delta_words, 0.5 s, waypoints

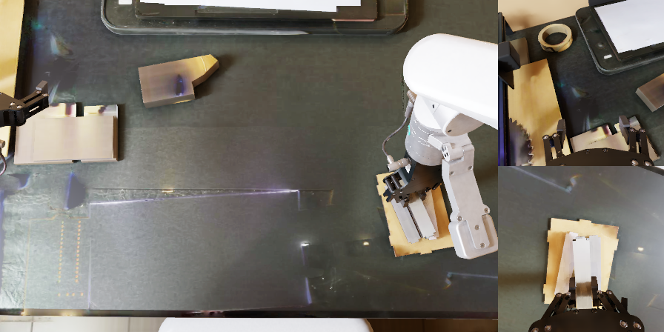R 212 824 185, 7 97 -22, -94 -1 -34, 18. L -318 719 309, 19 60 78, 97 3 -25, 71. Camera 856, -2 96 27, 100 2 0

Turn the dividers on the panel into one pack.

R left 12 down 9 near 4 tipaway 0 close 15
